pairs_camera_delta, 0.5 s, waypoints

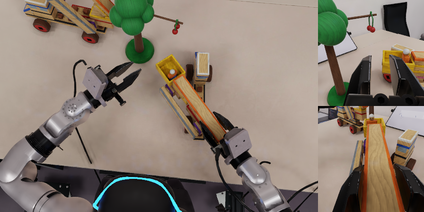R 123 35 776, -54 -74 40, 83 -54 14, 36. L -63 -91 761, 78 -61 17, 63 75 -21, 22. Camera 917, 0 -27 -96

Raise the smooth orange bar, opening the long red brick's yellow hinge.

R: position x=+0 y=+0 z=+0 rotation rx=-0.3 ry=+0.0 rz=+0.0 grip=-36 | L: position x=+0 y=+0 z=+0 rotation rx=+0.1 ry=+0.0 rz=+0.0 grip=+1
